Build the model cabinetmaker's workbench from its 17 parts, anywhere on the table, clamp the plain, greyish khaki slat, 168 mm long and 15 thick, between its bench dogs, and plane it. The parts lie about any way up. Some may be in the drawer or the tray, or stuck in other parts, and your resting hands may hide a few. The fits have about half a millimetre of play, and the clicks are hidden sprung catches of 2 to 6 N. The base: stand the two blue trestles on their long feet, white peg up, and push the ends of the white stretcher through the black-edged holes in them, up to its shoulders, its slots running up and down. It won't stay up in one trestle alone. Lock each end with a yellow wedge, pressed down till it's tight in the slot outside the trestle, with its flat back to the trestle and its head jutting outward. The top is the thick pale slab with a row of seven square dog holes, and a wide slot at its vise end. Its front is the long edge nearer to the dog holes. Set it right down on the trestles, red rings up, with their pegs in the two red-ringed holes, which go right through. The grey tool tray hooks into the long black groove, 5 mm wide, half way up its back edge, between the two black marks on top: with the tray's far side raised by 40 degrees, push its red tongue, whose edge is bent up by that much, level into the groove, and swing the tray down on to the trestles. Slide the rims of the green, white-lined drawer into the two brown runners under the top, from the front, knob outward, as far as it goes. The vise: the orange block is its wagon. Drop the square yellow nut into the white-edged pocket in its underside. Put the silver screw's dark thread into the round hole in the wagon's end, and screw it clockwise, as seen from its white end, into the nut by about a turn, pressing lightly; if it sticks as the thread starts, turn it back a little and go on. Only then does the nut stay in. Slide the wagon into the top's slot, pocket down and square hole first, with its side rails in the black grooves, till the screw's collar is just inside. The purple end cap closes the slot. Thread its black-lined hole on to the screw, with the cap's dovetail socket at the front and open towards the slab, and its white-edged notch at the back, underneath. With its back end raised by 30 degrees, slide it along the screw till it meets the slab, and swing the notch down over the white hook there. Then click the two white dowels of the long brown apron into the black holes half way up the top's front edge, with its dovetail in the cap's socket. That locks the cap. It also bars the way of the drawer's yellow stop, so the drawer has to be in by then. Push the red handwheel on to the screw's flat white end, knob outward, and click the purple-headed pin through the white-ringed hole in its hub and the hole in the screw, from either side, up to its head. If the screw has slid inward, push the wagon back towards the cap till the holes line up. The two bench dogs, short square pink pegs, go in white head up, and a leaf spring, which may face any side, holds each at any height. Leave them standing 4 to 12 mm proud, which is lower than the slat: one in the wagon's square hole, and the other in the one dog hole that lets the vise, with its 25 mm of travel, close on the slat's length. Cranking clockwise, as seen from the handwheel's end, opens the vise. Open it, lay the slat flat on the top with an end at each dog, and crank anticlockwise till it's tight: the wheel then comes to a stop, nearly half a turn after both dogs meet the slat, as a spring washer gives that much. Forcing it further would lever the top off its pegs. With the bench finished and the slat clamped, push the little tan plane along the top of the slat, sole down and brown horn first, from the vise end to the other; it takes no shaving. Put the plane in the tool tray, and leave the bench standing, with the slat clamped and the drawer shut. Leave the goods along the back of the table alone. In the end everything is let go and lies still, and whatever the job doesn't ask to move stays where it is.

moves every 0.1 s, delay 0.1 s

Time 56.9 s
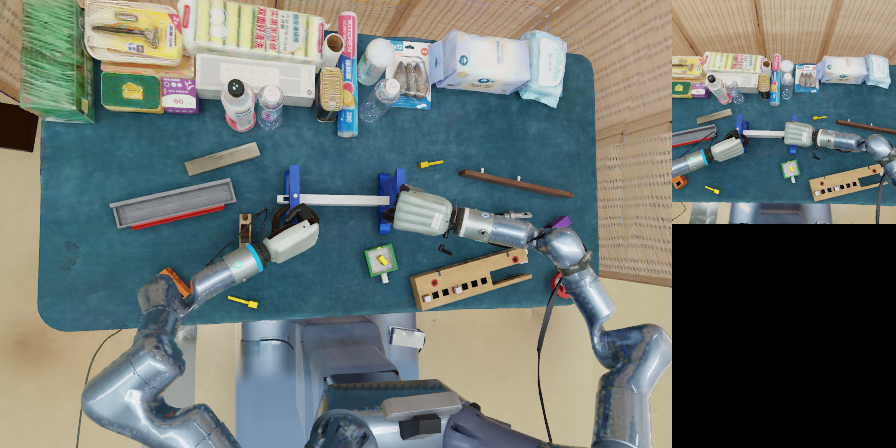C580 R575709268496600500400496501019e653649203 L517710269503567574600497498020e465631213

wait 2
R500504500
R500509500 L501501500
R500506499
R500502499
R500502498
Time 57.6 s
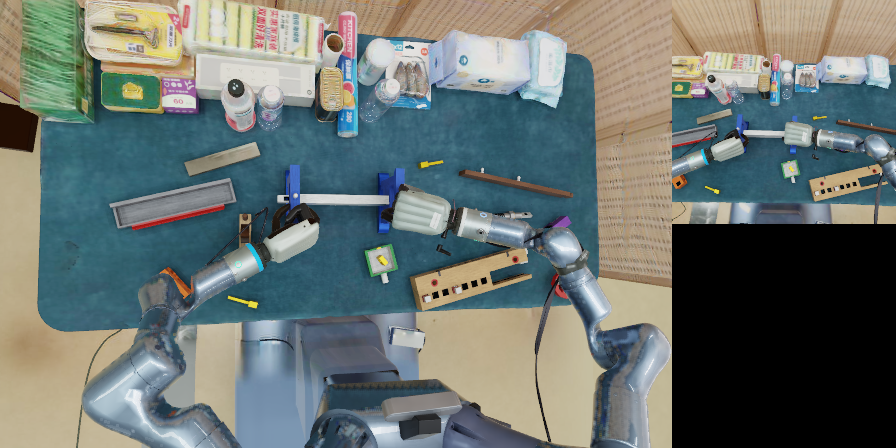C580 R575711268496600500400496501019e653650203 L517710269503567574600498498020e465631213

R500502498
R500502498
R500502498
R500502499
hold
R500501499500500501522 L501500499500500500521
R500500500500500501522 L501500500500500500521
R500500500500500500516 L501500500500500500516
R503500502500501499505 L498501501500500501505
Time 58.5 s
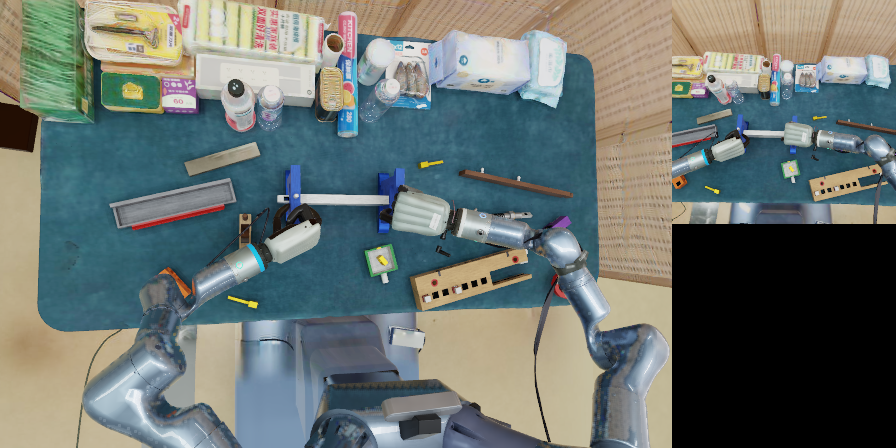C580 R574711267495600500400495501028e653650203 L518710269504567574600496497028e465632213

R503501502 L498501501
R504502502 L498501500
R504502501 L498501500
R504502501
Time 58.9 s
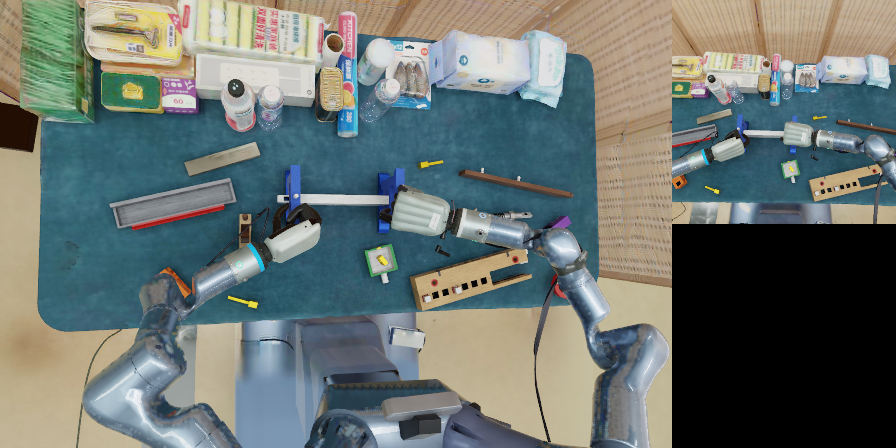C580 R574710268494600500400494501029e653650203 L518710269504567574600497497028e465631213

R503501501
R502500501
hold
hold
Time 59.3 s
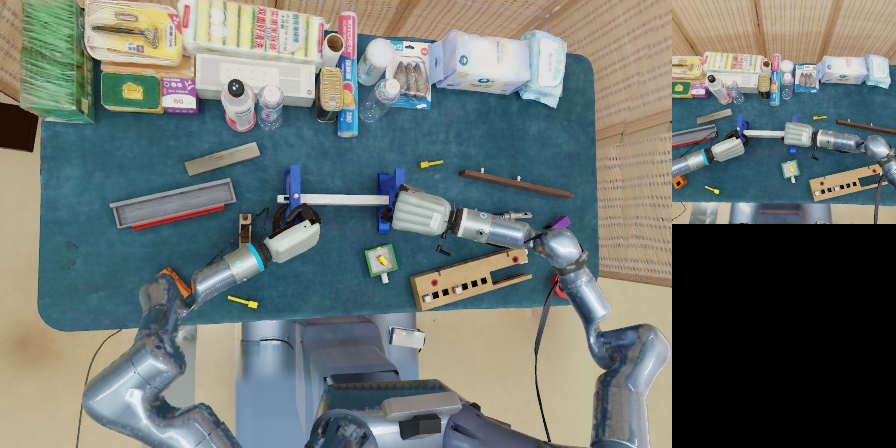C580 R574711268495600500400495502029e653650203 L518710269504567574600497497028e465630213

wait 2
R501490500 L500491495
R501479500 L499482490
R517473498501501500500 L496477481498495499500
R532472495501502500500 L492477474496490497500
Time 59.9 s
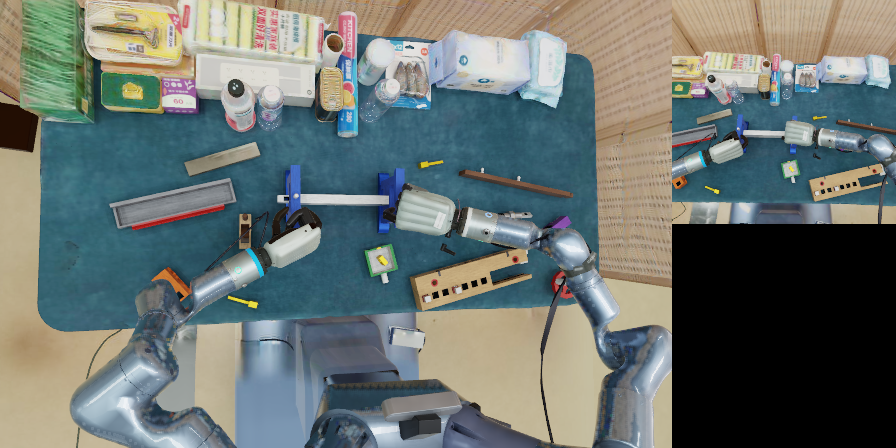C580 R577704267495600500400495502029e658646201 L517704265502567574600497499028e462625211

R547478492501505500500 L486481465492481495500
R552481489501506501500 L481485460490475494500
R556485488501506501500 L481495457487473492500
R556484489501505501500 L480501459487471492500
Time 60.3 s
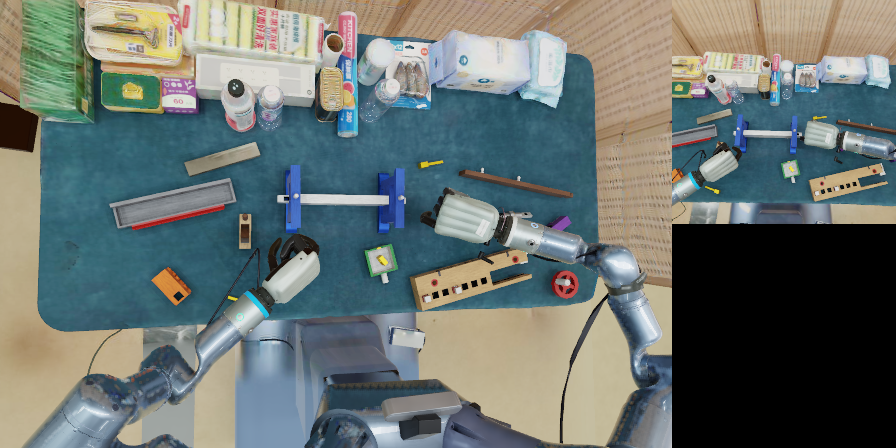C580 R595697264495600501401495509029e667641192 L512698250489575565596492526028e454620204

R556485488500505501500 L481510461488471492500
R556486488500506501500 L483517463488471491500
R556486488500506501500 L485526464487471491500
R556486488500506501500 L485531465488471492500
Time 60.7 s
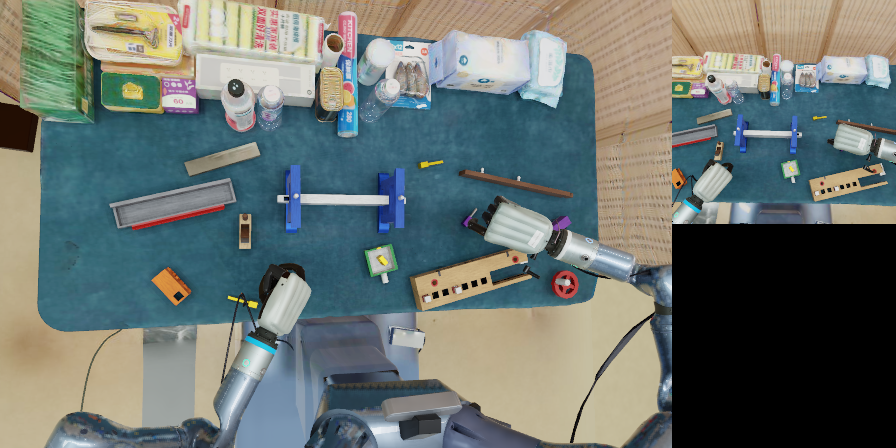C580 R621691259494600502402493518029e674636179 L505704232475588541573490567028e448635187

R556486489500506501500 L485535466488471492500
R556486488500506501500 L486537468488471492500
R555485488500506501500e503493491 L487534472490475494500
R556486489501506501500e502493496 L489531475491479494500
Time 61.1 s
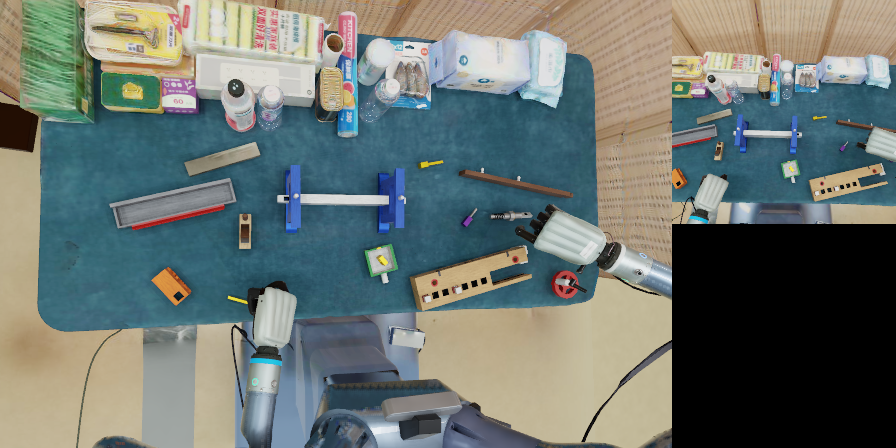C580 R644685255493600503404492527029e677631174 L499719219473595515542497591028e451652173

R550488490501505500500 L492526486495487496500
R545488490500505501500 L494523494498493499500
R532489494501503501500 L497512498
R524493495500503501500 L500504499
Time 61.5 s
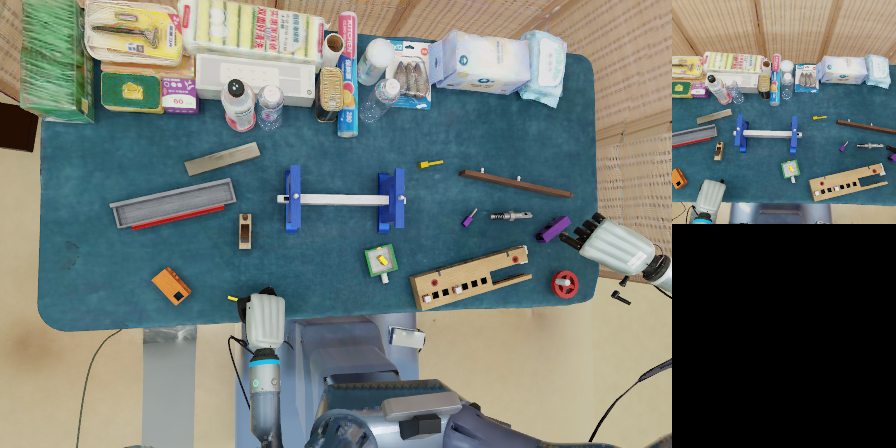C580 R663681251493600504406492533029e677628175 L497728214475596508530500595028e455658167

R511496498
R503498500
R499499500
hold
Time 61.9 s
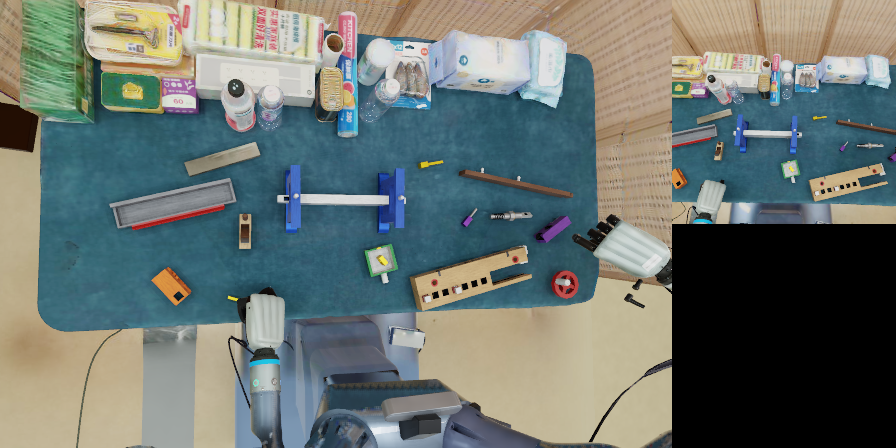C580 R666681251492600504407492535029e677627177 L497728215475596508530500596028e455658167

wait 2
L498508500
L497517501
L497519501
L498517501
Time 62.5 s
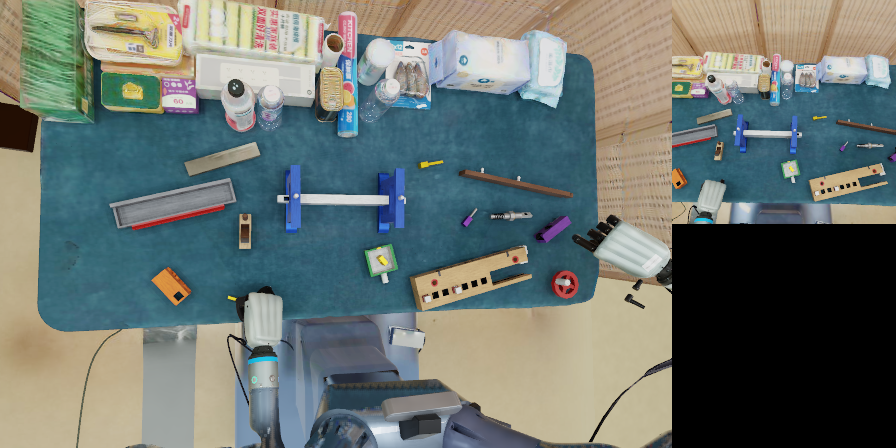C580 R666680251492600504406491534029e677627177 L496733215475597507529500596028e456659167

L499512501
L500508500
L501503501
hold
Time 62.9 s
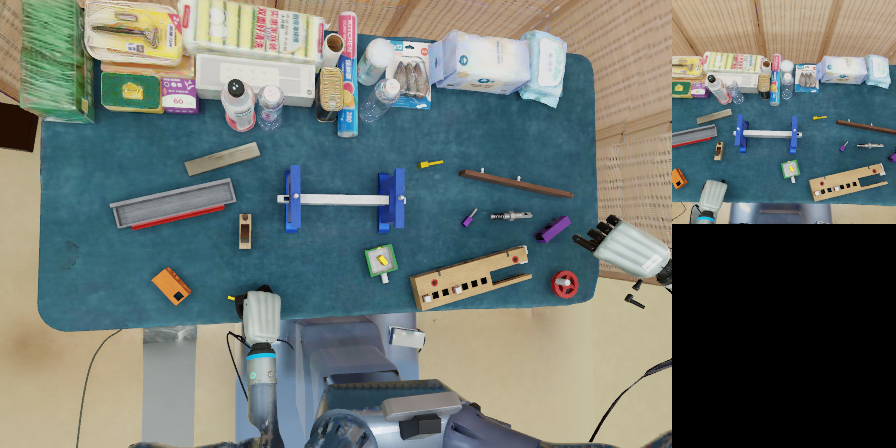C580 R666680251492600504406491534029e677627177 L495737215475597507529500596028e457660167

hold
hold
L500500500500501500467
L500500500500501500467
